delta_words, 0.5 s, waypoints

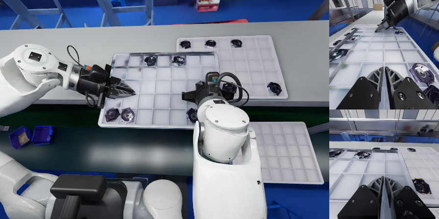R 101 441 258, 1 58 82, 100 0 -2, 3. L -144 437 233, 82 57 -3, -4 1 -100, 3. Camera 973, -6 93 36, 100 6 0

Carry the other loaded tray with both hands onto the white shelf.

R left 149 down 9 away 99 tipaway 0 close 3 L left 150 down 11 away 102 tipaway 0 close 3
